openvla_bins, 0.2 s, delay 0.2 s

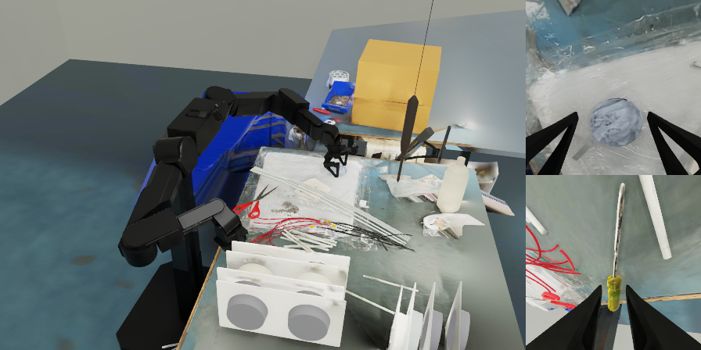R -98 255 1664, 9 61 79, -72 59 -37, 34. L 333 -26 2067, 31 86 40, -45 51 -73, 99. Base. Camera 1176, 0 -83 -56

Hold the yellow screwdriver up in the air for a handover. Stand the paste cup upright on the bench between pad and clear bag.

127 131 131 129 128 128 89 128 128 128 128 128 128 253 128 128 128
